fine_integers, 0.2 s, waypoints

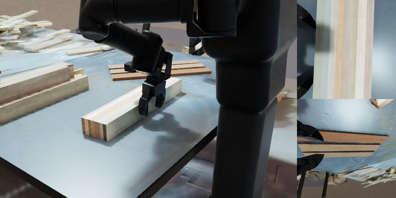R 403 -438 148, 78 -19 -60, 49 -42 77, 35. L 316 39 7, 10 1 -99, 7 -100 -1, 94. Camera -306 910 533, 54 -74 -39, -81 -59 0
40278,-43770,14794,20559,11690,8682,3522,31585,3936,702,-31260,-1020,-1618,9440

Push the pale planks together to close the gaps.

40145,-43597,15725,20548,11722,8694,3600,30798,3819,1899,-31301,-1001,-1572,9440
